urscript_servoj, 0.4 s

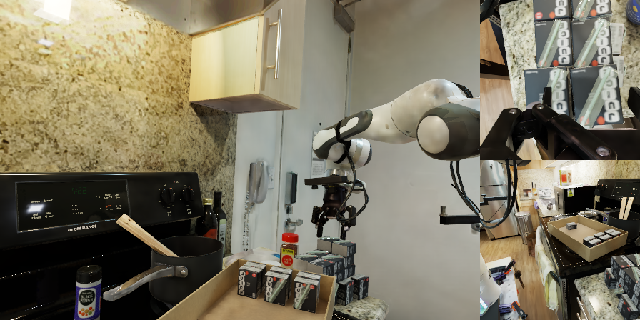R joints -32 35 -21 -74 26 88 59, 489 -415 95, -1 41 -91, 92 -35 -17, 78. Camera 330 532 325, 46 -89 0, -89 -46 5
servoj([-0.5653, 0.6189, -0.3604, -1.2872, 0.4553, 1.5287, 1.0282])
rq_move(28)

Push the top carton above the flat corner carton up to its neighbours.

servoj([-0.5479, 0.5488, -0.3641, -1.3955, 0.4415, 1.5852, 0.9985])
rq_move(30)
